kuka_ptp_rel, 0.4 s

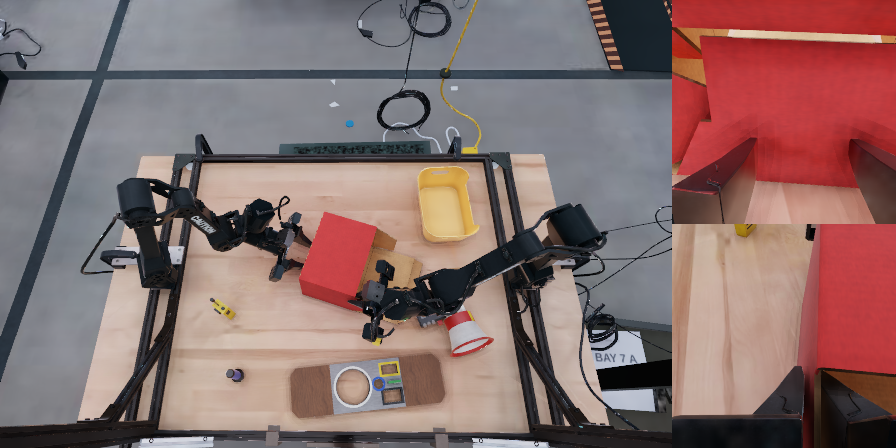R joints 19 100 49 10 25 21, -74 -27 88, 17 78 -60, 98 -22 -1, 4. L joints 21 107 24 51 31 17, 50 79 39, -22 -87 -44, -97 24 1, 49. Camera -299 -2 1032, 41 2 -91, 0 -100 -2

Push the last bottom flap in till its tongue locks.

R: PTP_REL {A1 -0.05, A2 -0.30, A3 -0.10, A4 -0.16, A5 -1.04, A6 0.17}
R: GRIP(0.0)
L: PTP_REL {A1 -0.17, A2 2.79, A3 0.93, A4 2.91, A5 0.74, A6 -0.67}
L: GRIP(50.2)
